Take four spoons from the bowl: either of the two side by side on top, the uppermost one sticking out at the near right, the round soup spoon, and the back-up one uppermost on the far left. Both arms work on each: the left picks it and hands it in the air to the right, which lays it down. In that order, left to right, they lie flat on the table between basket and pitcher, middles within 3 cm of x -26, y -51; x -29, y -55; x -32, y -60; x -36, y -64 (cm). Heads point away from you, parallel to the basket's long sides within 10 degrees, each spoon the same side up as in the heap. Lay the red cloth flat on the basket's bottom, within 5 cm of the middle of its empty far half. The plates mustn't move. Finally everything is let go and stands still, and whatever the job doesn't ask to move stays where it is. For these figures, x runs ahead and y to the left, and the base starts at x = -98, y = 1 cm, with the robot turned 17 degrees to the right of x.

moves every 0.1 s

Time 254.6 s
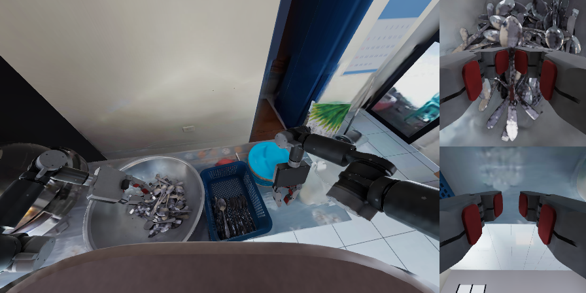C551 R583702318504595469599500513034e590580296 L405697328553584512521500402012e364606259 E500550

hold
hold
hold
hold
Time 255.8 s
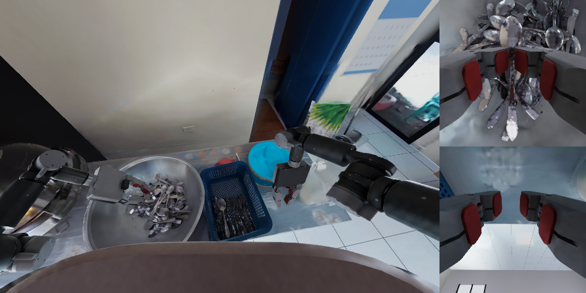C551 R583702318504595469599500513038e590580296 L405697328553584512521500402012e364606259 E500550

hold
hold
hold
hold
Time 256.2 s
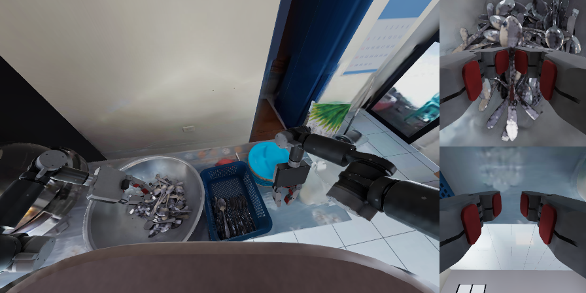C551 R583702318504595469599500513038e590580296 L405697328553584512521500402012e364606259 E500550

hold
hold
hold
hold
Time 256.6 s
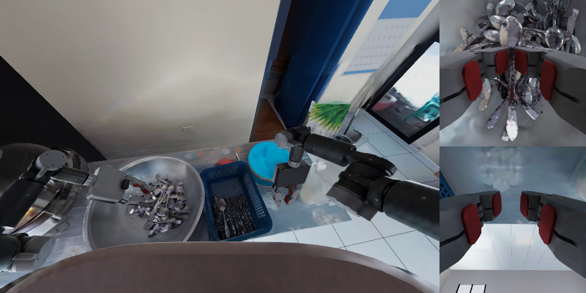C551 R583702318504595469599500513036e590580296 L405697328553584512521500402012e364606259 E500550

hold
hold
hold
hold
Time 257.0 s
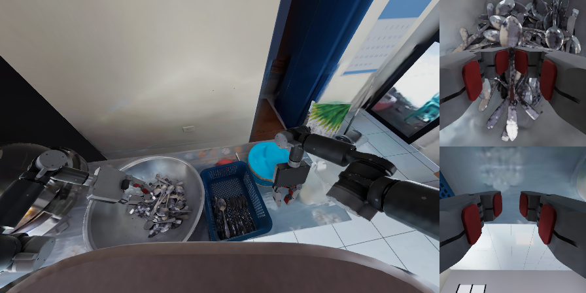C551 R583702318504595469599500513036e590580296 L405697328553584512521500402012e364606259 E500550

hold
hold
hold
hold
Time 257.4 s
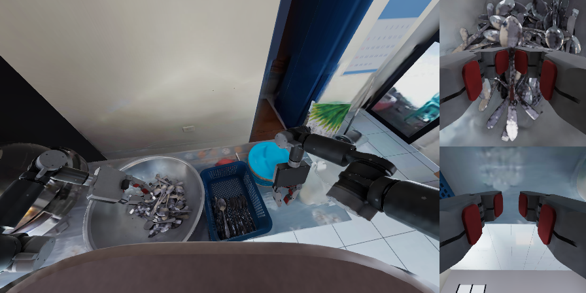C551 R583702318504595469599500513034e590580296 L405697328553584512521500402012e364606259 E500550

hold
hold
hold
hold
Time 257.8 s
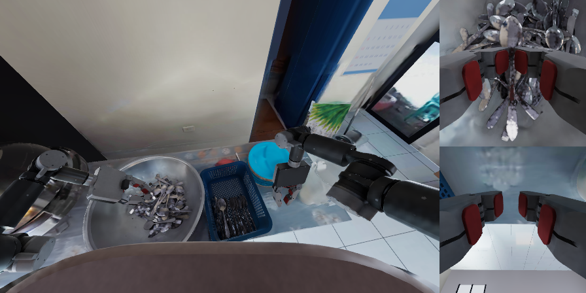C551 R583702318504595469599500513035e590580296 L405697328553584512521500402012e364606259 E500550

hold
hold
hold
hold
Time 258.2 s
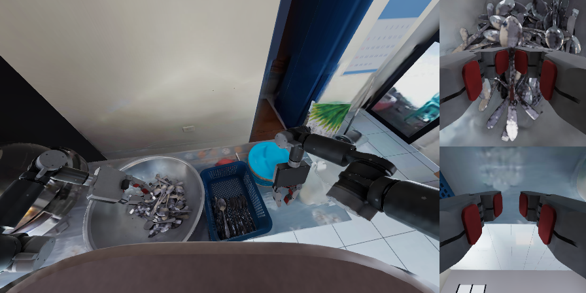C551 R583702318504595469599500513037e590580296 L405697328553584512521500402012e364606259 E500550

hold
hold
hold
hold
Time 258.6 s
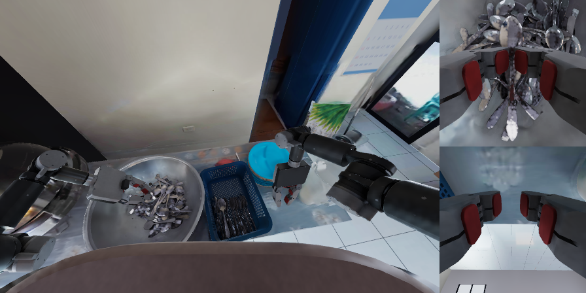C551 R583702318504595469599500513038e590580296 L405697328553584512521500402012e364606259 E500550

hold
hold
hold
hold
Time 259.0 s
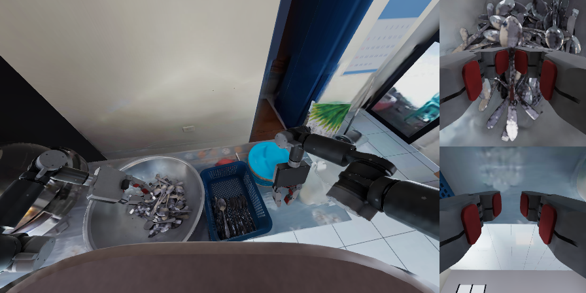C551 R583702318504595469599500513038e590580296 L405697328553584512521500402012e364606259 E500550

hold
hold
hold
hold
